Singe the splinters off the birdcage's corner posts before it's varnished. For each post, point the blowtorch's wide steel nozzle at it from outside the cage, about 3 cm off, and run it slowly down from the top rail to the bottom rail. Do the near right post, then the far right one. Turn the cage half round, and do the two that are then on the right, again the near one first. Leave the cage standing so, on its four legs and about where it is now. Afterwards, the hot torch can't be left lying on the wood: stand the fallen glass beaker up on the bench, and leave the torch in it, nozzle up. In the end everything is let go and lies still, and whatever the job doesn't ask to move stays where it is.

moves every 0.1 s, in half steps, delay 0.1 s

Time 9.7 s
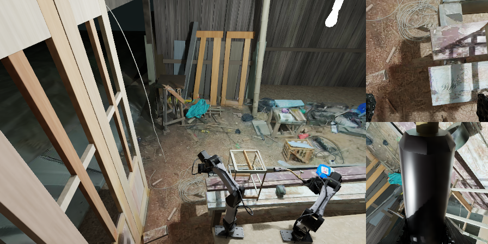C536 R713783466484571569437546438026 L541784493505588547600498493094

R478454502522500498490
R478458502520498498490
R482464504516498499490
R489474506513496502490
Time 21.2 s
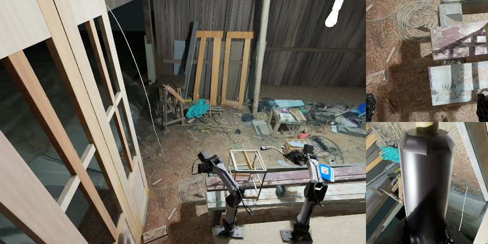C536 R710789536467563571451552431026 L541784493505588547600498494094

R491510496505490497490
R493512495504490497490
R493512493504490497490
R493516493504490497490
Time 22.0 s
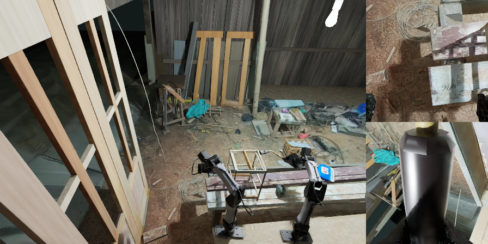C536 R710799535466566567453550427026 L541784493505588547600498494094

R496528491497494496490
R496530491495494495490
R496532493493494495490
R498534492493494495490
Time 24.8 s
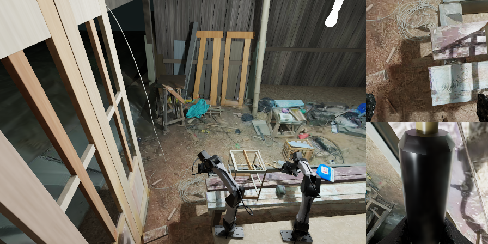C536 R712830534473587542462530413026 L541784493505588547600498494094

R498568470465494499490
R497568466465494499490
R495566466465494499490 L505498507505494495500
R495564464465494497490 L509498515510490488500
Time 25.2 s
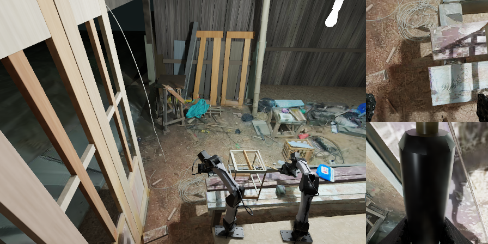C536 R712836534475590535463525411026 L541784493505588547600498494094

R495560466464494495490 L520496527522480475500
R495558464464494495490 L530486539532474465500
R497556464466494493490 L538474547540470457500
R500556461466494493490 L540460555546470454500
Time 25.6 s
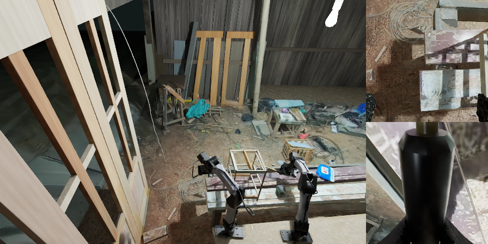C536 R712839535478593531464522409026 L544788496511584553599484505094

R523544463470496494490 L540456559545472448495
R544532465474500495490 L541456561544476444495
R573496467492498491490 L545454560543480440500
R591466467506496489490 L548452558541484439500
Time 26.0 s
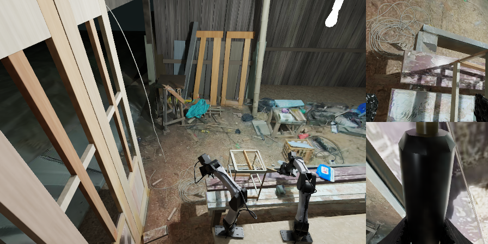C536 R714839536482594530466522409026 L549787503521571567590458516090

R606430450528498488490 L550444555541488439500
R605390436549498492490 L552440555540494437500
R582364420566498495490 L555438550538500435495
R559348429581494498490 L557438548536504434495
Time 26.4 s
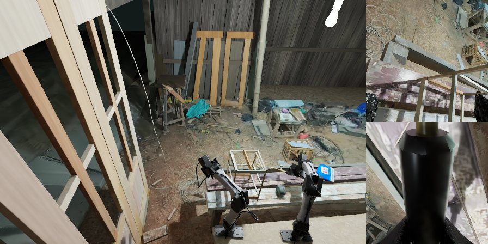C536 R732830527488588546462539416026 L554785510534553578571431516088

R536360438587492499490 L560434543532510434500
R525376440587490499490 L563432538530516435500
R518386437589488494490 L566430532526522438500
R520380435589490488490 L567432527524528438500
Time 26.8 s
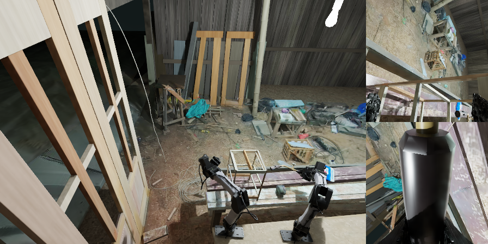C536 R739812512492563577460569440026 L562782517549533581544411509085

R520362429592488481490 L572434522519536441494
R517346423593488475490 L575440520515542444494
R512344418586488470490 L583448518509548451494
R503352416577486468490 L587464515503552454500
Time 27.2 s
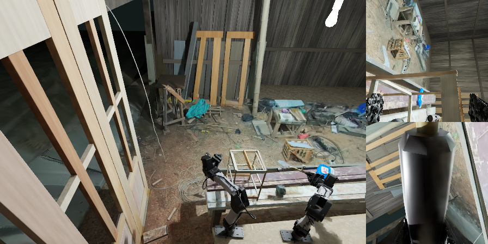C536 R744798500497531595466589470026 L571777520565513575519402501079

R495380434558486472490 L575470509502546467500
R492410449542488477490 L564476501502538477500
R491446473524490485490 L538476494504526489500
R495474485513494493490 L523482493505516495500
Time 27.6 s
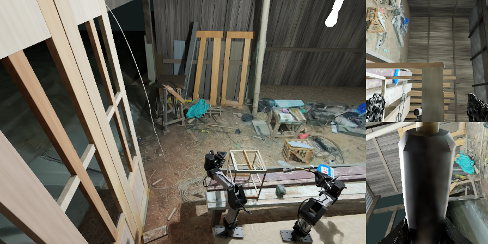C536 R744780489495501600481598498026 L582773523580500560500400500077

R503492493 L511492494504510497500
R511502494 L508500498502506500500
R515508495499506506490 L506504499
R517510494497508507490 L506506501
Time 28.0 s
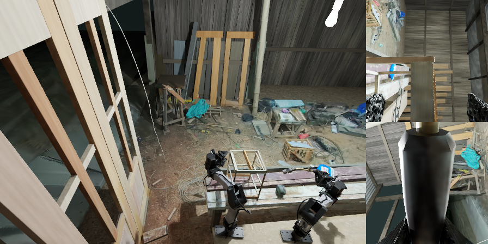C536 R742777489490498600484599500026 L583771522582499558499400499077

R516510497497506507490 L506506501
R514510499499506504490 L504506501
R510510500499504504490
R509508502
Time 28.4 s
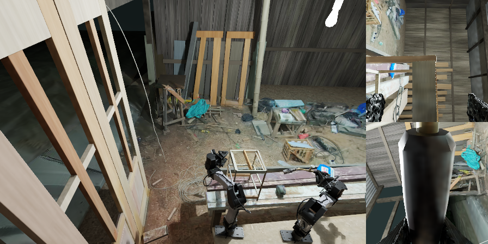C536 R743778488492499600482598500026 L584772522583499556499400499077

R509502502
R509500502
R507500503
R506500501
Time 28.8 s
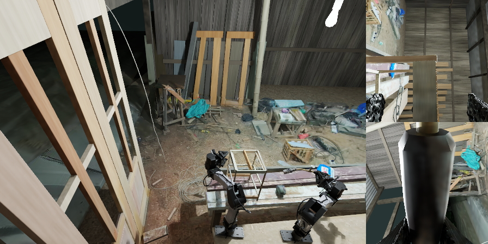C536 R743779488493499600481598500026 L584772522583499556499400499077

R504500501
hold
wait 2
L511500506500504500500
L522498510500508500500
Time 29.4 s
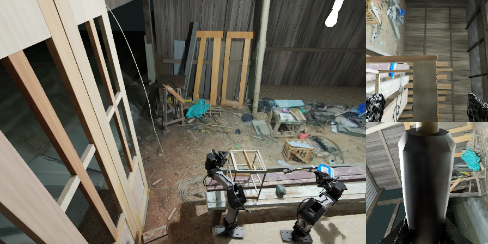C536 R744779488493499600481598500026 L584772522583499556499400499077

L536498517500512500500
L545490522502516502500
L541482520505514503500
L534472518507514503500
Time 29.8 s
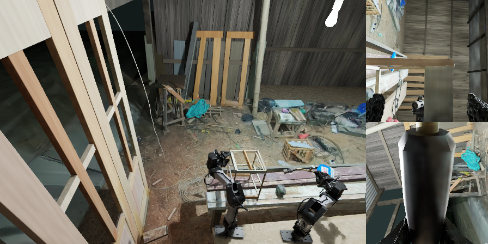C536 R744779488493499600481598500026 L591775525587500549498400502077

L525474511507512503500
L520478510504512501500
L520480508502512502500
L518478509504510501500
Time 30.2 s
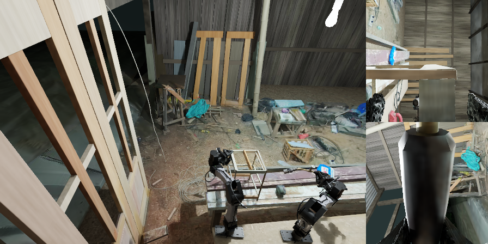C536 R744779488493499600481598500026 L595775527590499544499400501077

L513478504504508501481
L506480501502504502481
L500478502502502502490
L498478502
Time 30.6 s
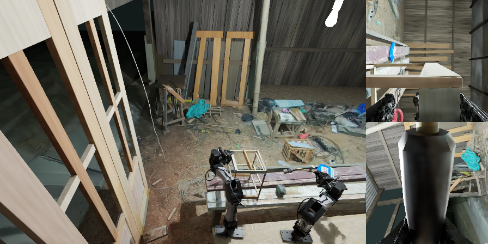C536 R744779488493499600481598500026 L597775527591499541499400500059

L500480502
L498482502
L500486500500500500482
L500492500500500500481
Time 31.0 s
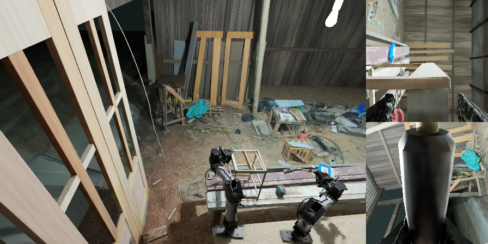C536 R744779488493499600481598500026 L597772528591499541500400499050

L500498500500500498490
hold
hold
hold
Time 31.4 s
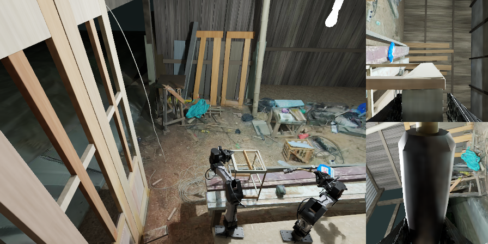C536 R744779488493499600481598500026 L597772528591499541499400500040

L500500500502500500460
L500502500500500500460
L500504500500500500475
L500504500500500500475
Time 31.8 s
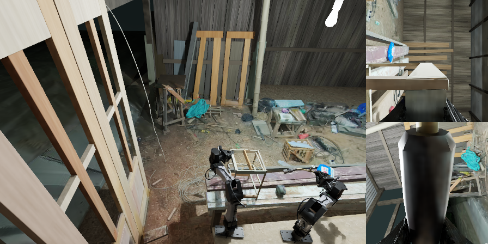C536 R744779488493499600481598500026 L597772528591499540499400499026

L500504500500500500475
L500504500
hold
hold
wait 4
